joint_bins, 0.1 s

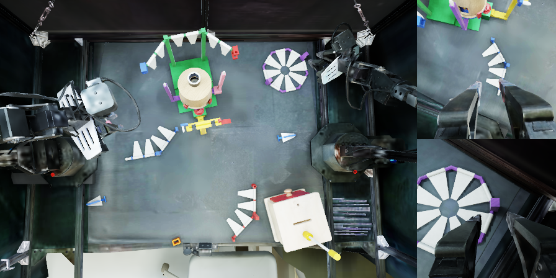R joints -93 -6 60 -85 -26 55, 326 -384 67, 58 42 -70, 60 -80 1, 31. L joints 11 -34 24 6 73 -16, 74 214 286, 17 -42 -89, -90 -44 4, 21. Camera -20 6 857, 9 -2 -100, -1 -100 2

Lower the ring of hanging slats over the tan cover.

127 128 128 128 127 128 126 129 126 129 126 128 133 90
